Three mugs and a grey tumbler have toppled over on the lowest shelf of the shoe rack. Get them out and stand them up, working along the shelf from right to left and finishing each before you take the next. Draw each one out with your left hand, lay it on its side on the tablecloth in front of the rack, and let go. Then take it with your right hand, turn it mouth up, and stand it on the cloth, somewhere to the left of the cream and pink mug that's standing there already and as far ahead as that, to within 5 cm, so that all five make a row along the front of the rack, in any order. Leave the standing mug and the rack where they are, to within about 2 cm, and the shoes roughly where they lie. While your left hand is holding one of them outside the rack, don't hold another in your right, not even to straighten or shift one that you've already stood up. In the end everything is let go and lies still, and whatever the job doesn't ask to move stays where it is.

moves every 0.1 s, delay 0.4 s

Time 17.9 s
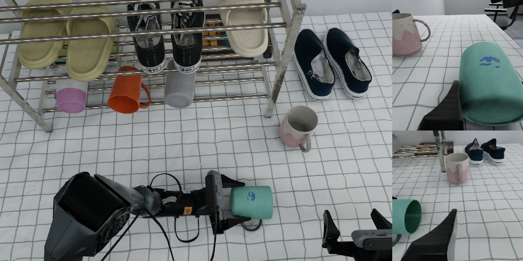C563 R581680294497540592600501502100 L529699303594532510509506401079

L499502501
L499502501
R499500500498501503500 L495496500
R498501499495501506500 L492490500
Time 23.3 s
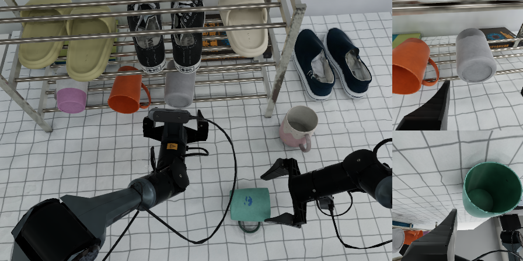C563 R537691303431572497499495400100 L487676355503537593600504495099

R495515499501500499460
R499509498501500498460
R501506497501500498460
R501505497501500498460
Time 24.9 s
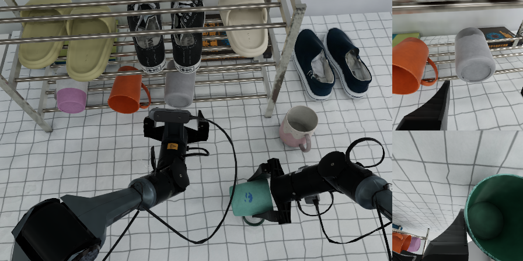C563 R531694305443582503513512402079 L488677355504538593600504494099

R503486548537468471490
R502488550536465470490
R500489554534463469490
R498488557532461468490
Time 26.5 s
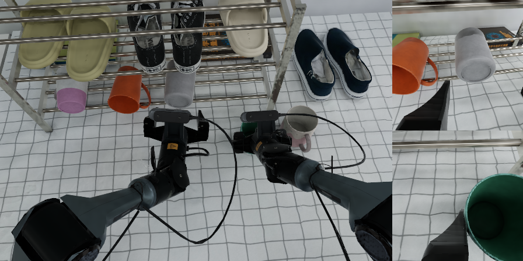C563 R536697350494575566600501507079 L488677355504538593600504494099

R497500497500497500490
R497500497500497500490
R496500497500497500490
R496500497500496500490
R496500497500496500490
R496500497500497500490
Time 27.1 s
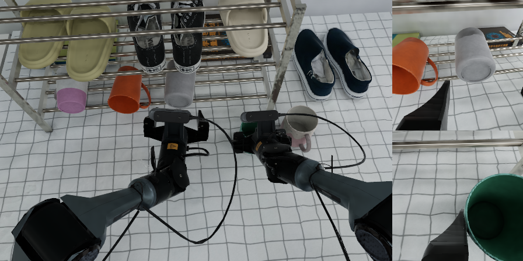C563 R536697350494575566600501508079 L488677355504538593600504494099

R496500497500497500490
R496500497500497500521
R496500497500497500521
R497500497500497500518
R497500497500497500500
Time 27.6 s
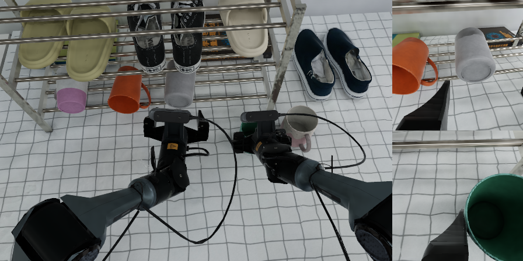C563 R536697350494575566600501508079 L488677355504538593600504494099

R496500497500496500500
R496500497500496500500
R496500497500496500500
R497495494500497500500 L500502505
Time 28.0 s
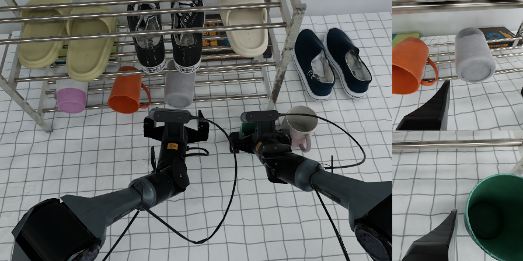C563 R536697350494575566600502507099 L488677355504538593600504494099

R497490490500497500500 L499504510
R499475481500497500500 L499508520500501499500
R500459473 L500511529
R504446464499503503500 L501511532
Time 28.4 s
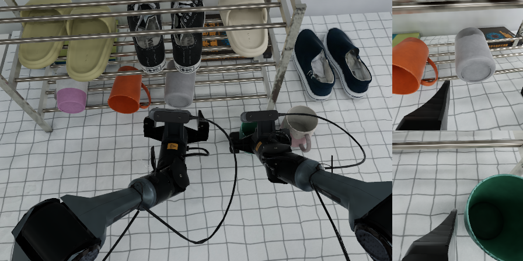C563 R536697350494574566600501508099 L488677355504538593600504494099

R508440459497508507500 L502509532
R514446453491520517500 L503506530
R516451451487530527500 L503506530
R510460451485532530500 L503505525
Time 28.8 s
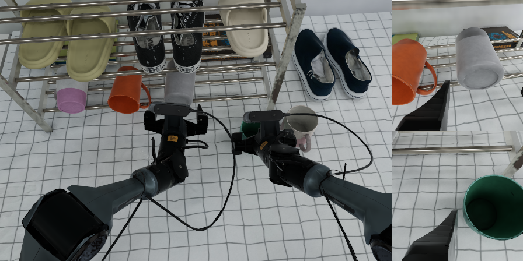C563 R536689345493575566600502507099 L487679362505538593600504493099

R503467451484528530500 L502504520
R498476461488519523500 L501502511499501500460
R496482472492511517500 L500501505500501500460
R496488485497505509500 L500500501500500500460
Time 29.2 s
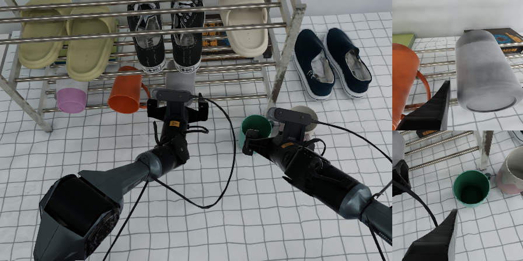C563 R542672331496580559596520480099 L488682373505538592600503494099

R497491494500501504500 L500500500500500500460
R498492499 L500500500500500500460
R498492500503499502500 L500500500500500500460
R498493500503498502500 L500495496
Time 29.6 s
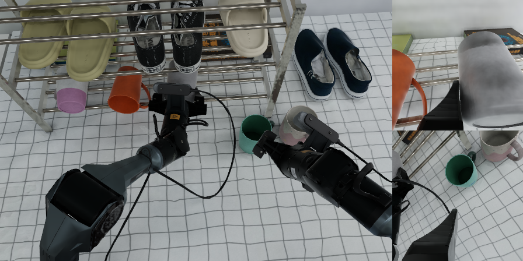C563 R542666319489587548581536454099 L488683377505538592600503493077

R498493500503498502500 L500490493
R498493500503498501500 L497483472
R498493500503498501500 L496477452
R498493501503498501500 L504481435501504499490
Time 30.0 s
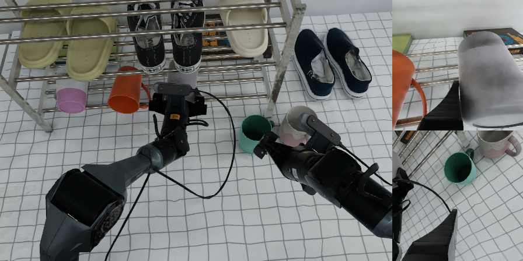C563 R542666318489587547580536452099 L488683377506538592600503493077

R498493501503498501500 L510488428503509499490
R498493501503498501500 L523502431505519498490
R498493501503498501500 L533510436506527497490
R498493501503498501500 L539513440505533497490
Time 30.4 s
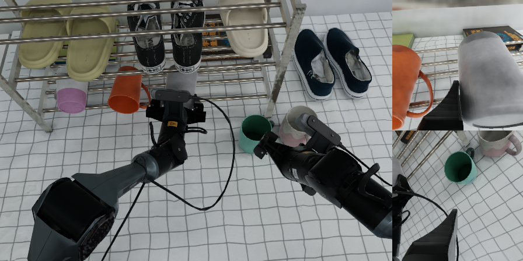C563 R542665318488587547580536452099 L488680367507540592600504491077

R498494501503498501500 L540512440505536497490
R498496501 L536510439503537497490
R498497501 L533508438502538497490
R498498501 L528507438500538498490
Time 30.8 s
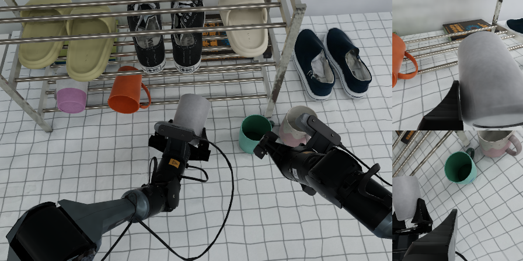C563 R542665318488587547580537452099 L495683345526538589595505470077

R498498501 L523506440499538498490
R498498501 L519507441498537499490
R498498501 L516509441497537500490
R498498501 L511516456497527499490
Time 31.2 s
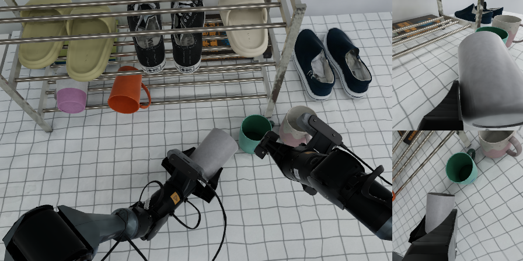C563 R542664318488587548580537453099 L506689325561538570574505433077

R498499501 L506524471497517499490
R498499501 L502523485498507498490
R498499501 L500517494500502498490
R498499501 L500507497
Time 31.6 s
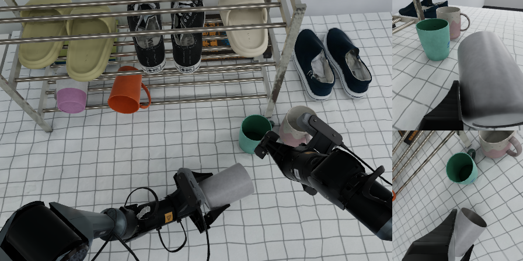C563 R542664318487587548580538453099 L513693307583540538540503409077

R499499501
L499499500
L498498500
L498498500
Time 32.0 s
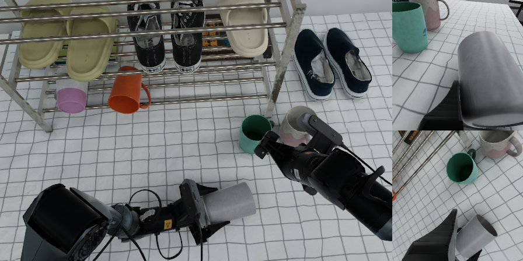C563 R542664318487587548580538453099 L514700301587541528530501405077

L498498500
L498498500
L498498500
hold
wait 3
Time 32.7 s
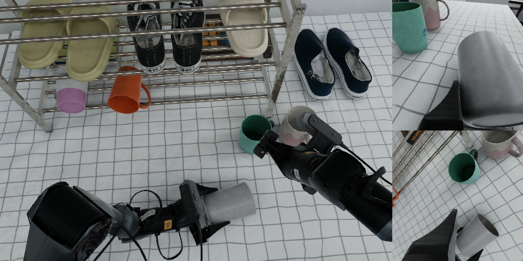C563 R542663318486586549580539454099 L514701301587541528530501405077

hold
hold
hold
hold
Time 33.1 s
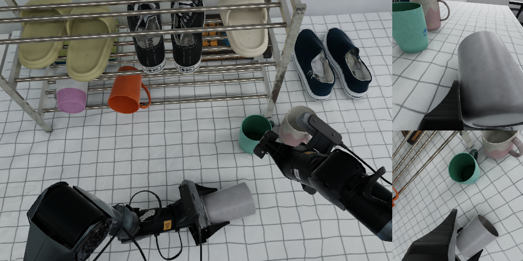C563 R542664318486586549580539454099 L514701301587540528531501405077

L501500500500500500523
L500500500500500500523
L500500500500500500519
hold
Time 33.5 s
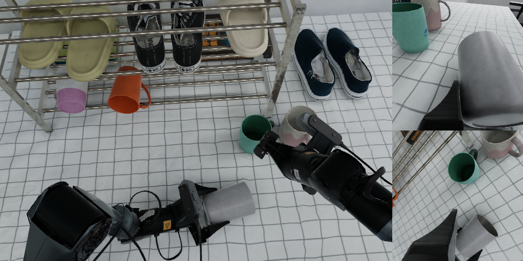C563 R542664318486586549580539454099 L514700301587540529531501405077

hold
hold
hold
R500505498497501500500 L497495498
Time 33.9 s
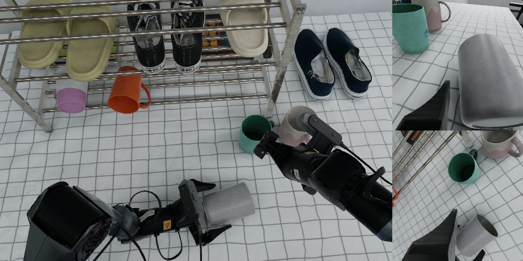C563 R542664318487586549580539454099 L514700301587539529531500405099

R500510496494502501500 L494489497
R500522490486505504500 L485473495
R499534484478508506500 L477461493
R497545476469511510500 L464456499495490498500
R494549471463513513500 L455458506492480496500
R488543471462514518500 L446471522491468495500
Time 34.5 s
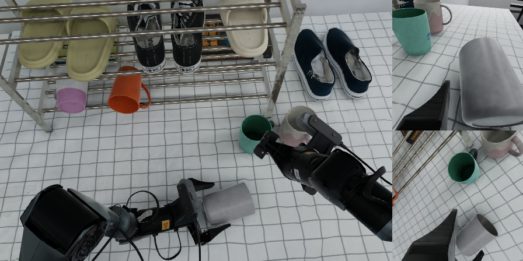C563 R542664318486587548579539453099 L512697302587538530532501405099

R482534472462515521500 L442480536491462495500
R478524478464516524500 L437488549494459498500
R475517482466517526500 L435491555496458500500
R476511488471516526500 L434493558498459502500
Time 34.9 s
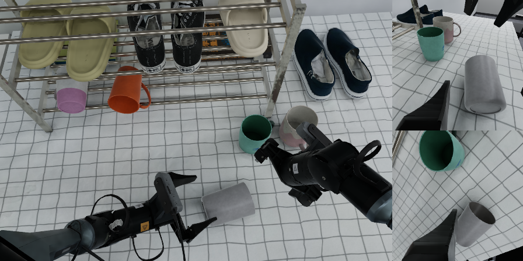C563 R541676312480595523568531434099 L501682302584536540544497410099

R476506493475515525500 L434493560500460504500
R482502497481511519500 L435491562502462506500
R486499499486508514500 L437493563502463507500
R491499497490504508500 L448499560500469506500
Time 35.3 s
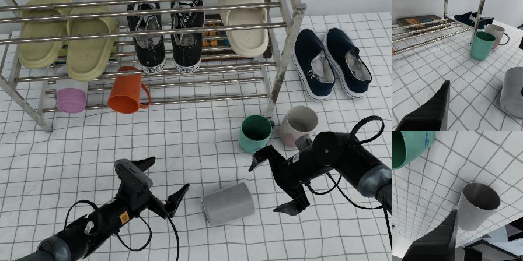C563 R535684307457590496547519414099 L481678317560538571579491439099

R494500496493502505500 L458503558500475505500
R496500495494500503500 L476505544499485503500
R497500495495500503500 L489505532500493502500
R497501495495500502500 L497502518
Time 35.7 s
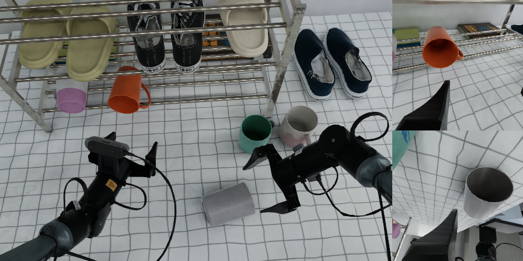C563 R531684308441580489533512406099 L460675337522538590597498477099

R496501495495500502500 L501500510
R496501495495500502500 L502498506
R497501495495500502500 L502497505
R497501495495500502500 L502497504
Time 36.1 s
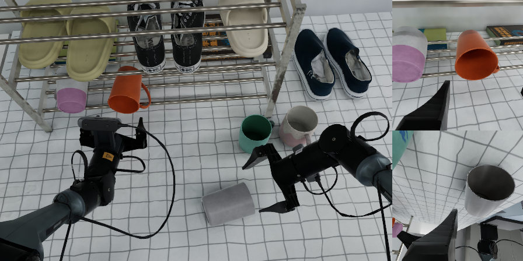C563 R530684308439579489532511406099 L452677351504539592600502495099

R496501495495500502500 L502497504
R496501495495500502500 L502497504
R496501495495500502500 L502497504
R497501495495500502500 L502497504
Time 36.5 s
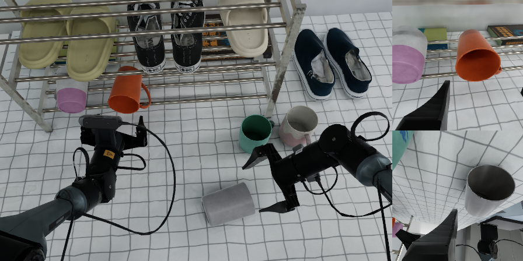C563 R530684308439579489532511406099 L452678352503539592600502495099

R497501495495500502500 L502497504
R497500496496500502500 L501497503
R497500496497500502500 L501498501
R498500496497500502500
R498500497497500501500
R498500497497500501500
R498500497497500501500
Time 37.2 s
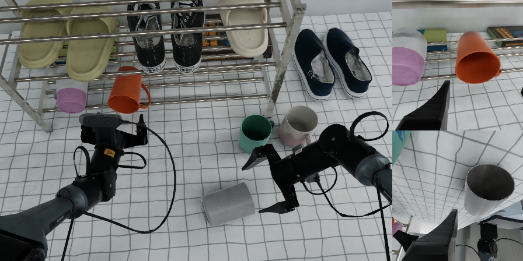C563 R530684307439578488532510406099 L452677352504539592600502495099

R498500497497500501500
R498500497497500501500
R498500497497500501500
R498500497497500501500
R499500498
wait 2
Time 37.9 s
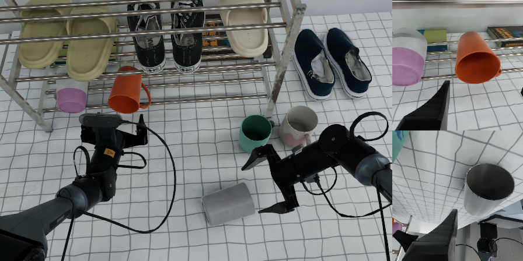C563 R530684307438578487532510406099 L452677352504539592600502495099

hold
R497504500
R495509499
R490517499
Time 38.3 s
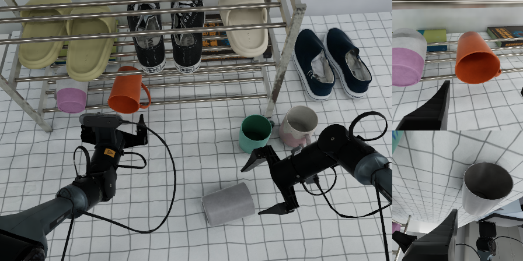C563 R530685306438577485533508406099 L452677352504539592600502495099

R487525499
R485529499
R485530499
R485529500503501499500
R485529500503501499500
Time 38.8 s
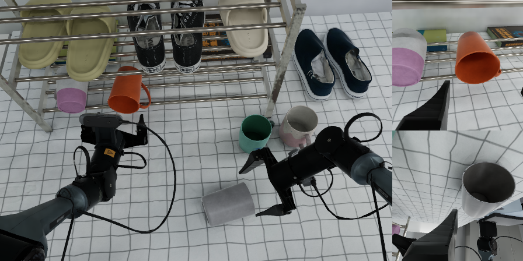C563 R528687305437576484532506405099 L452677352504539592600502495099

R488524500
R490520500
R495512501502500499460
R498507502502500499460
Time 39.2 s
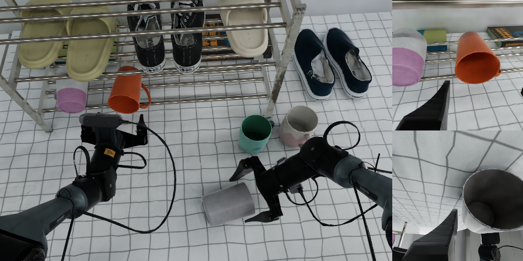C563 R523697304437576484532506405099 L452677352504539592600502495099

R500504501502500499460
R500503501502500498460
R500503501502500498460
R500503501502500498460
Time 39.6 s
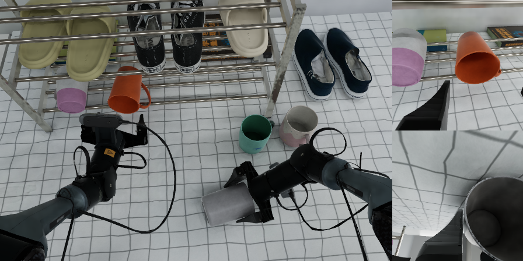C563 R520702304437576485531507405083 L452677352504539592600502495099

R501496501
R501490502
R499477510510495494490
R496465519519489490490
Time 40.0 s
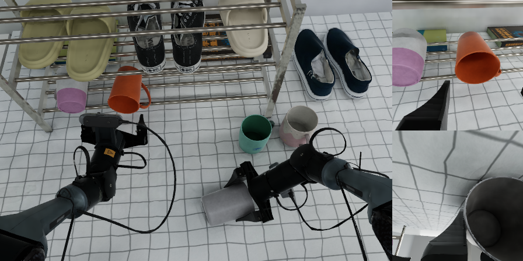C563 R520702304437576485531507405080 L452677352504539592600502495099

R491465529529483485490
R490472534535481481490
R489479539538479479490
R489481544540479478490
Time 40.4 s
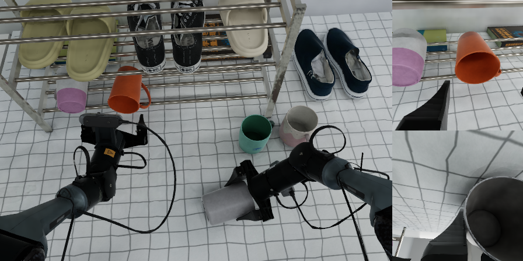C563 R520699305441579486533508406080 L452677352504539592600502495099

R488480547540478478490
R487481548540478477490
R486483548539477476490
R485482547538477476490
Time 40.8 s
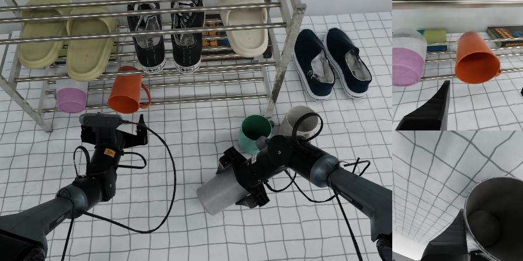C563 R517693313460592502558527423080 L452677352504539592600502495099

R483481547538476476490
R482481547537475475490
R481482547536475475490
R480482545535474474490
